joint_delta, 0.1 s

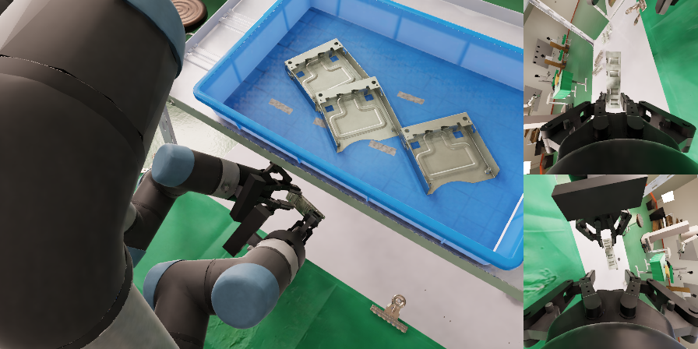R joints -223 -51 138 -198 -44 -132, 537 -326 132, 67 36 -65, 70 -2 72, 59. L joints -236 -27 101 -214 -66 44, 597 -220 66, 73 -35 -59, -67 -18 -72, 28. Camera 249 -602 846, 35 48 -80, 81 -58 0

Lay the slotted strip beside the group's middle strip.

R500512488506507480500 L504502495499486529472
